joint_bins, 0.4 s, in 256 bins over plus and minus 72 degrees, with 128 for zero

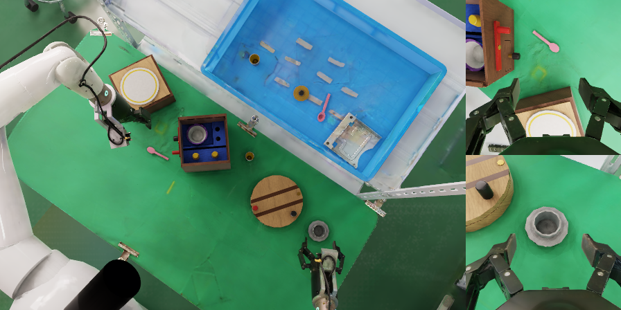R joints 57 -20 -61 60 -34 -34 3, 469 -385 44, 62 35 -70, 50 -87 1, 85. L joints -140 48 124 -63 55 79 35, 396 274 187, 0 -21 -98, -71 69 -15, 78. Camera 329 -141 1539, 13 10 -99, 60 -80 0

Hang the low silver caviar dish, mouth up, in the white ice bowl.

135 117 124 118 122 127 131 236 128 128 128 128 128 128 128 212
